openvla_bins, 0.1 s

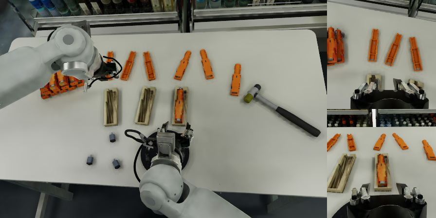R 44 46 896, 16 -44 89, 99 3 -17, 61. L -168 -100 926, 13 12 98, 98 -18 -11, 35. Camera 872, -13 -43 -90

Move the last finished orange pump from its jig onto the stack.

128 128 128 128 128 128 177 149 135 126 129 132 131 101
